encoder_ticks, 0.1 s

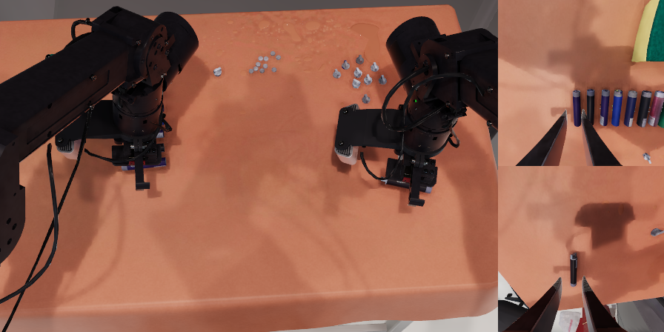R joints 14 105 70 -52 0 -64, 322 -233 56, -1 -1 -100, 97 -23 -1, 25. L joints -29 126 99 -67 -9 -124, 363 129 44, -3 17 -98, 100 7 -2, 18. Camera -31 -9 850, 42 -2 -91, -4 -100 0
2206,3242,2846,1454,2047,1316,25,1723,3479,3174,1288,1947,636,18

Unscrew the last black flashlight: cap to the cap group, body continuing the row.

2205,3272,2816,1508,2046,1333,26,1724,3477,3170,1286,1934,635,17
